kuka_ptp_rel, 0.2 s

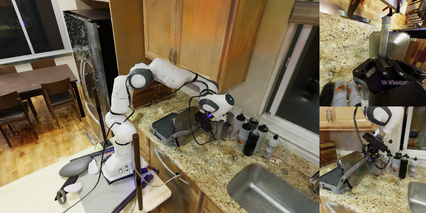R joints 2 11 -38 -114 32 99 -53, 465 -191 279, -2 53 -85, -6 85 53, 22. Camera -319 -803 1060, 51 67 -55, 80 -60 0

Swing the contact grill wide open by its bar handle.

PTP_REL {A1 0.16, A2 0.09, A3 -0.15, A4 0.03, A5 0.00, A6 -0.41, A7 0.04}
GRIP(55.0)
